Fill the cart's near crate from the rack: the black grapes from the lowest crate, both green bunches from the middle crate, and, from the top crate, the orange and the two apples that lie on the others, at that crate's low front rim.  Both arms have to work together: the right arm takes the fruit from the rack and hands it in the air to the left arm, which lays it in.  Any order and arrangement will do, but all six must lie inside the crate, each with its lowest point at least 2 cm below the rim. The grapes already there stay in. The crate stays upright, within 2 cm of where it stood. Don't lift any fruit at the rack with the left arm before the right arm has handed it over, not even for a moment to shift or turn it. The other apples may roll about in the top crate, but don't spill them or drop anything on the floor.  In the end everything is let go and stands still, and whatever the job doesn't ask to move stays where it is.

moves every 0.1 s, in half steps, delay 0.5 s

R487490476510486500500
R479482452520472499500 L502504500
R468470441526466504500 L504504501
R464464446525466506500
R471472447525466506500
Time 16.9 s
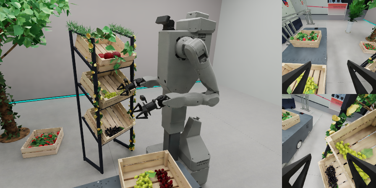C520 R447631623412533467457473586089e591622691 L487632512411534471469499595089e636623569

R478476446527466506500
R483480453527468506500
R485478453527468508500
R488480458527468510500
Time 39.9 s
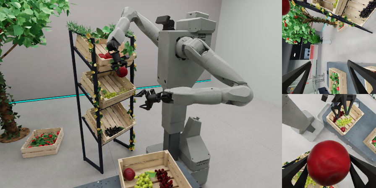C520 R465574565536591477448499415083e469466667 L492613526412531537538592512090e648591491

R496500497e521472471 L463460533495504518500
R496500497 L453470527496502514500
R504492488 L450470521498500514500
L468478509499500510500
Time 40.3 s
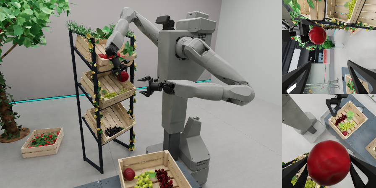C520 R467580560542588480455501411083e468468654 L495587540410508543511599505090e650592493

R495504505e512484486 L486488498
Re513486484 L497496493
R503498496 L500502498
R503496494
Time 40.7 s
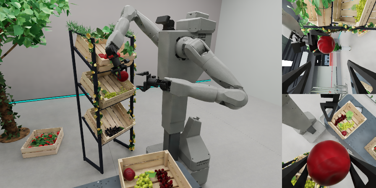C520 R467580559542588480455500410083e470465652 L490580548411498546499600503090e642598494

hold
hold
hold
hold
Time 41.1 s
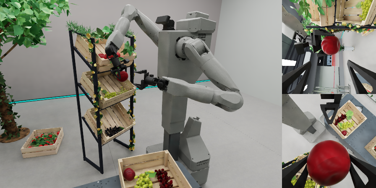C520 R466580559542589480455501411083e471464650 L487577549411495546495600503090e638602494

hold
hold
hold
L482502510
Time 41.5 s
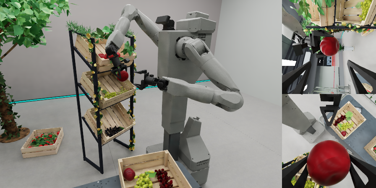C520 R467580559542588479455500411083e471463650 L487577549411495546495600503090e638602494

L465500521
L449494527
L442480522501498506500
L442484522
L444488524
L446486524
L446484524
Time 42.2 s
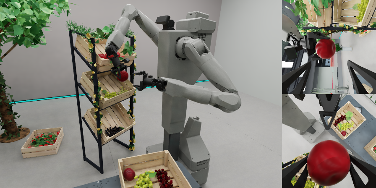C520 R467580559542588479455500411083e472463650 L485580552412498547499600502090e635603494

L448486521
L452488521
L470492512500500500476
L485492504500500500476
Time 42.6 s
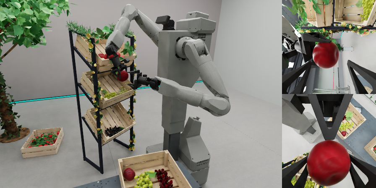C520 R467580559542588479455500411083e472463650 L473579557411497546497600502090e621612499

L496496501500500500486
L498496502502500502488
L500498500502500500488
L500498500500500500488
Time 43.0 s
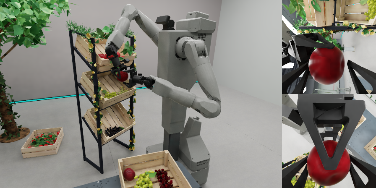C520 R466580559542589479455501411083e472463650 L465578561411496546496600502090e610617502

R502500500500500500514
R502500500500500500507
R502500500500500500506
Re515482480
R482472510e523470493 L522520489
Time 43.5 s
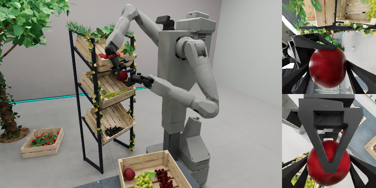C520 R466580559541589479454500411083e472463650 L464577562411496546496600502079e608618503

R469442516 L542542478
R468422540501508506500 L552572461503494492490
R462420563500522510500 L548588451506490485490
R471432583504530511500 L539590441513486482490
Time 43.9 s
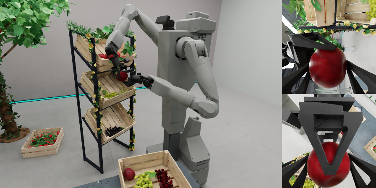C520 R466580559542589479455500411088e472463650 L463577562411496546496600502079e608618503

R486442583504530511500 L532594434516484476490
R494450580504528513500 L523600425519478470490
R496454580504530513500e559462590 L520600420521476469490
R494456582504530513500e559470592 L518600420523476469490
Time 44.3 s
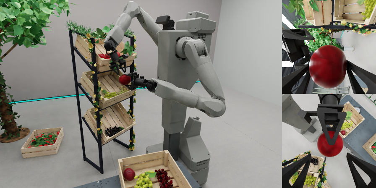C520 R463570562539589479453500412089e478456652 L470584557411496544497600503079e619615502

R494456580502530512500 L518602420523476469490
R496458582502530512500 L516602419523474469490
R499456577502530512500 L516600419523474469490
R494456578504530513500 L516598419523474469490
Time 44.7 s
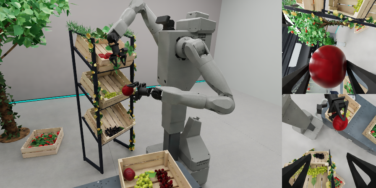C520 R461561576529593476438499422089e487446666 L475599545406504535509599513079e631611503

R492458580504530513500e570488575 L516596418521474469490
R482460582504534515500e565496577 L514596419523474469490
R475462585504536515500 L514594419523474469490
R447472587504538517500 L514594417523474471490
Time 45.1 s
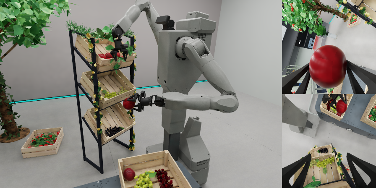C520 R459554592515596475423495436089e499440681 L477618528404520520526591531079e638610506

R425480582506538517500 L512592417523474471490
R406494571506536515500 L511590415521474471490
R395506563506534513500e470518512 L508588416521474471490
R395514553504528511500e452526509 L508588416523474471490
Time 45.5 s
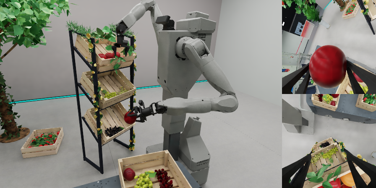C520 R457546609499597477410489457089e514437695 L481640509409542507539575553079e638611509

R400524550503524507500 L508590416523474471490
R402534546502516502500 L507592414520474473490
R409540541500506500500 L505592416520474473490
R446530524e457528506 L502594419523474471490
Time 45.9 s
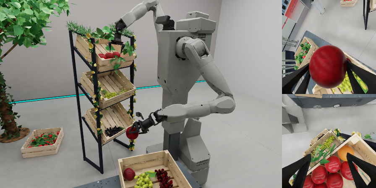C520 R444542623483597482405480478089e520436700 L484658495419558500543559568079e635614511

R482518513 L499594423522476473490
R503510507 L495590428520478475490
L496588435518478476490
L492548460510486485490
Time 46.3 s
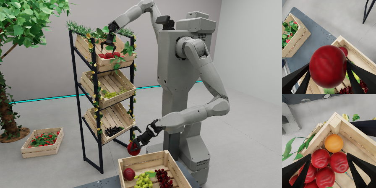C520 R422545633474596488404473493089e511441700 L488679477435576497539536585079e625617509

L488510486505494497490
L487492504
L497500506
L499500506
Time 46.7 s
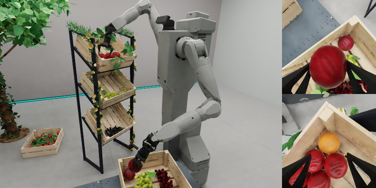C520 R417549635475596488404474494089e505444700 L490699461452588500529516594079e611620507

L499500504
hold
hold
hold
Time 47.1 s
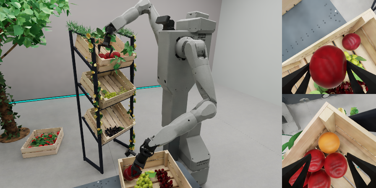C520 R417549635475596488404474494089e505444700 L488702457456590500525513596079e604620505

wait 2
R494522499 L495522503
R488542496 L489544504
R482558495 L484576510
R484574496 L478590511
R486566496 L473586508
R489552494e461532504 L471580506
R489542494e467530505 L475564502
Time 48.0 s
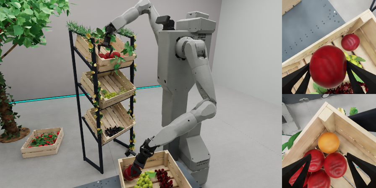C520 R417549635475596488404474494089e506444700 L488703458455589501526512596079e603620506

R489542494 L482552499
R492530501 L488546498
R498518502 L494546497
R498504500500500500479 L498528498498500498514
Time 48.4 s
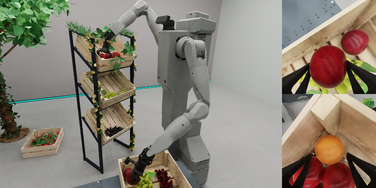C520 R414561634475596489404474493089e497449699 L486723461456590502526510596079e592623510

R500502500500502500479 L500510498498500498512
R502500498500500500486 L502504498500500498510
R500500500500500500489
R500500500500500500489 L503500496
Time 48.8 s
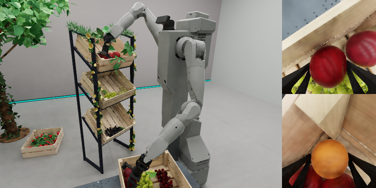C520 R413567633475596488404475493089e493452699 L481732461454589502525511596079e580623512

R500500500500500500489
hold
hold
R502488500 L507476497
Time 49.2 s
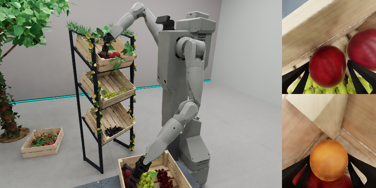C520 R412568634475596488404474493080e492453699 L481735461455589502525511596089e577623513

R504474501 L510452498
R514450500 L519426505
R521432497 L532410491
R533418493 L535398493495502503500
R540414490 L532394505495504505500
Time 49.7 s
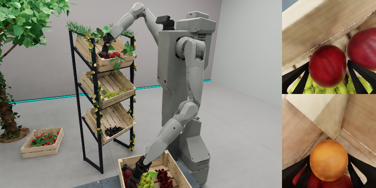C520 R412568634475596488404474493080e492453699 L481735461455589502525511596089e577623513

R555414482e561472523 L526396526492510511500
R562418479500498500490e561476525 L523400538490514515500
R579434461498490498490 L521404552485520520500
R588450454496488497490 L517406559482522524500
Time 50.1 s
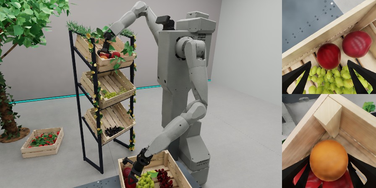C520 R416559633476596488403475493080e498449701 L484720462455589501525511596090e592623511

R600478442497482493490 L516400567480524525500
R601494430497476491490 L517398573480524527500
R582518423496470487490e474512496 L513392573477526529500
R569536419494466485490e447522488 L515390573477526529500
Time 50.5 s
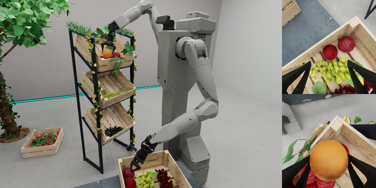C520 R427544629476596488403475492080e509444704 L487698466447585499530520593090e611621509

R548558420494466483490 L515390577477528529500
R530568432496468483490 L513388575477528529500
R524566431496468483490 L513390577477526529500
R519560430496468485490 L513388577477526531500
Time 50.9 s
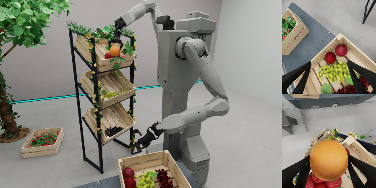C520 R443539619481597483404478482080e515441705 L489681478434575497538536586090e626617510

R516558434498470488490e421536446 L512388579479528529500
R518560434498470486490e421540446 L515390577479528529500
R518562432496470485490 L511388574477526531500
R516564434496470485490 L511388576477526531500
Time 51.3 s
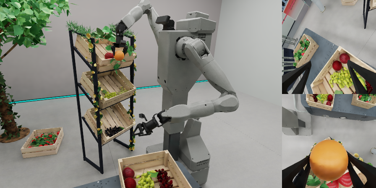C520 R455546603496597476409487460080e504445700 L490659492420559499542557571090e640611510

R520564432496468485490 L512388581477528529500
R521560430496468485490 L511388578477528529500
R519562430498468488490 L509386576477526529500
R519564430498468488490 L511386576477526529500
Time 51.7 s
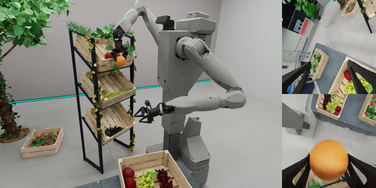C520 R459557587512595473421493440080e489451689 L492633507408538507537578551090e650603508

R523564427496466485490 L511384578479528531500
R523566427496466485490 L511384578479528531500
R515546456500480490490e486518419 L500406569480524527500
R506524485503492496490e509486443 L491422559482520524500
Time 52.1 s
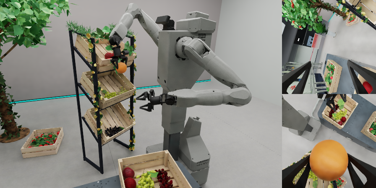C520 R462566575525593473433496426080e478458677 L494614520404523518528590533090e655598505

L473446545487514518500
R501488492 L462466535492510513500
R499494496e517476480 L457476528492508511500
Re520474473 L456478524492508511500
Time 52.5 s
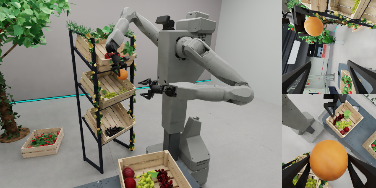C520 R466578560541589477453499412080e468468660 L496590537406506534511599513090e654594499

L472484514495506507500
R503496492 L487490504
L498496498
R495504505
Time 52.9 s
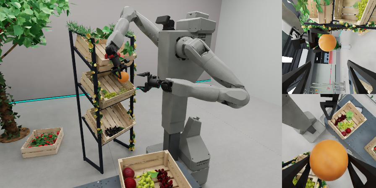C520 R467580559542588479455500411080e469466653 L492581546410497543500600505090e645597495

R498502502
hold
hold
hold
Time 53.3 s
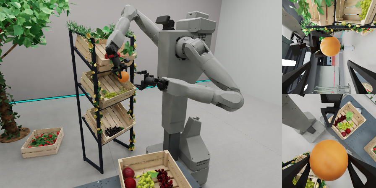C520 R467579558542589480456500410080e471464651 L487577549411495546495600502090e638601493

hold
hold
L484502512
L466504521
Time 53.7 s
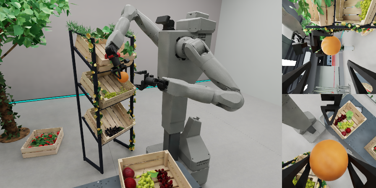C520 R467580559542589480455501411080e471464651 L487578549411495546495600502090e638601494

L451500527
L444486522
L442488524
L443490528
L446488524
L448486521
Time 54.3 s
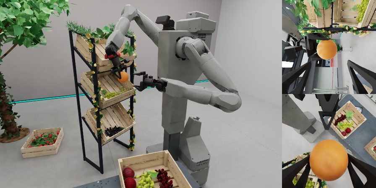C520 R467580559542589480455501411080e471464650 L484581553412497547498600502090e634604495

L451488519
L453490517
L468494509500498502477
L486496502500498500476
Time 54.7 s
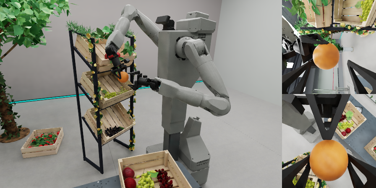C520 R467580559542589480455501411080e471464650 L474581558412497547497600502090e621612499

R504498499 L496498497500498500485
R504500499 L498498500500498500487
L498498500500498500487
L498500498500498500487
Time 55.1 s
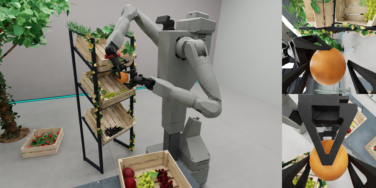C520 R466580559541589480455501411080e471464650 L466579562412495547496600502090e612617503

hold
hold
hold
R502498500498500500514
